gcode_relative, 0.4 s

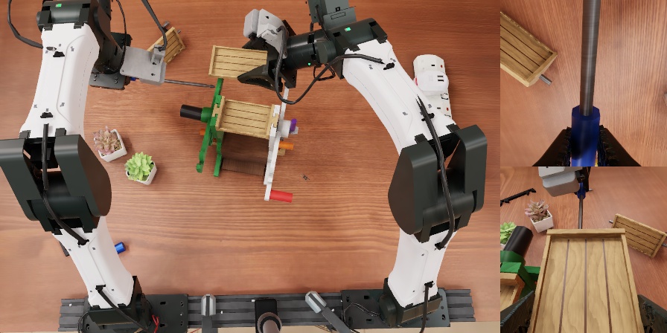R 437 21 200, 11 86 -50, 99 -14 -1, 62. L 460 271 136, 20 2 -98, -97 15 -19, 15. Camera 27 19 880, 30 0 -95, -3 -100 -1

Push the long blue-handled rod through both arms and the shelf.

T1 G91 G1 X0.0 Y0.0 Z0.0 A0.0 B0.0 C0.0 S20.8
T2 G91 G1 X-1.8 Y1.4 Z16.2 A-0.3 B-1.7 C0.1 S0.0
